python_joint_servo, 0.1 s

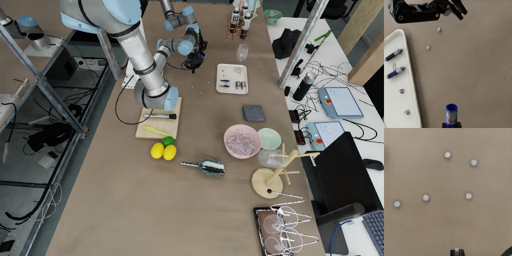R joints 22 -44 92 -96 102 -214, 356 -6 74, 0 0 -100, -95 -32 0, 7. L joints -25 -105 -104 -135 -89 37, 418 157 97, 38 -41 -83, -81 29 -51, 13. Camera 417 -1132 1011, -3 57 -82, 100 6 0
right.servo_j([0.376, -0.768, 1.608, -1.671, 1.786, -3.744])
right.gripper.move(0.007)
left.servo_j([-0.430, -1.835, -1.812, -2.350, -1.554, 0.652])
left.gripper.move(0.013)

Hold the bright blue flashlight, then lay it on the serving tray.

right.gripper.move(0.000)
left.servo_j([-0.408, -1.847, -1.730, -2.565, -1.549, 0.467])
left.gripper.move(0.000)
